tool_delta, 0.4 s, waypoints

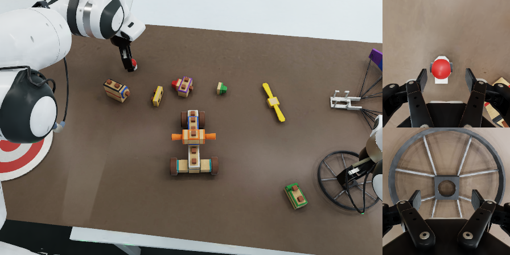R 451 816 300, 0 100 0, 92 0 39, 76. L -224 822 732, 2 100 0, 19 0 -98, 67. Camera 859, -1 87 49, 100 1 0

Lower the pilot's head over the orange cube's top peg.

R501500499500499500501 L505493518500502501499
